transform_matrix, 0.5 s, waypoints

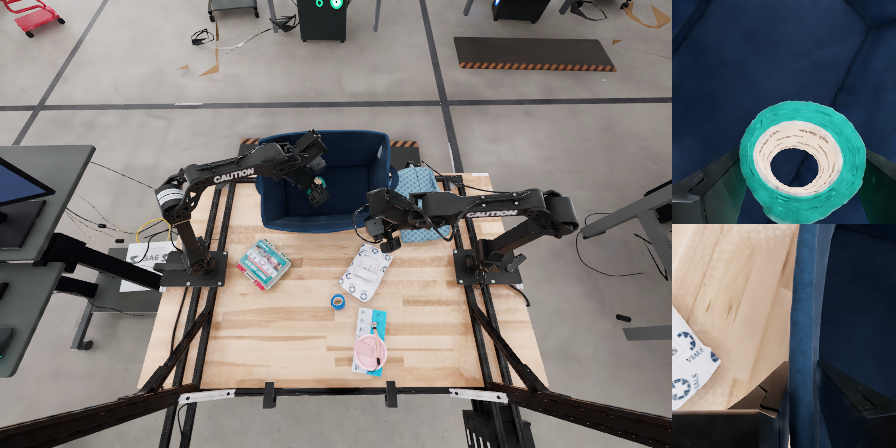R 91 -86 194, 32 52 -79, 82 27 51, 12. L 233 76 169, 23 -38 -90, -85 -53 0, 50. Camera -254 9 928, 42 0 -91, -1 -100 -1
right matrix: -0.475 0.820 0.319 0.091 0.811 0.268 0.520 -0.086 0.341 0.506 -0.793 0.194; gripper: 0.012
left matrix: 0.476 -0.849 0.229 0.233 -0.761 -0.529 -0.376 0.076 0.441 0.005 -0.898 0.169; gripper: 0.050

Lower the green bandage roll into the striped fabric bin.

right matrix: -0.475 0.820 0.319 0.091 0.811 0.268 0.520 -0.087 0.341 0.505 -0.793 0.194; gripper: 0.000
left matrix: 0.477 -0.849 0.228 0.235 -0.761 -0.528 -0.376 0.076 0.440 0.006 -0.898 0.164; gripper: 0.015
